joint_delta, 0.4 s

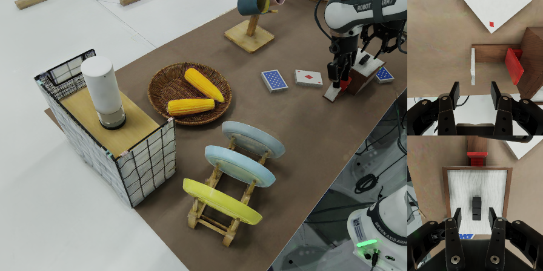R joints 11 -11 30 -135 10 124 -51, 345 -52 132, -1 1 -100, 100 -6 -1, 46. L joints -21 3 -13 -124 -12 105 -22, 354 108 91, -41 2 -91, -7 -100 1, 52. Camera 246 960 732, 35 -45 -82, -72 -69 7

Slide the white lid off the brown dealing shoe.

R497518508487482529520499 L501520502492506525506500
